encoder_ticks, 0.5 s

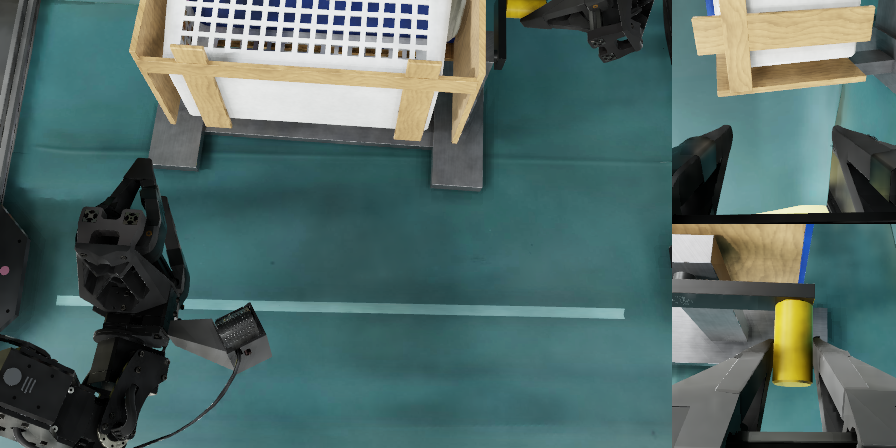R joints -66 -2 39 -116 -50 73, 272 -190 144, 2 76 -65, 100 -4 -1, 19. L joints -29 10 36 63 98 -50, 50 173 184, 98 -5 -22, -22 1 -98, 54. Camera -130 2 690, 29 2 -96, 2 -100 -1
1295,2021,2488,732,1478,2883,19,1720,2163,2457,2762,3164,1474,54

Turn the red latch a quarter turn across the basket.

1320,2067,2581,875,1548,2707,0,1720,2163,2457,2762,3164,1474,55
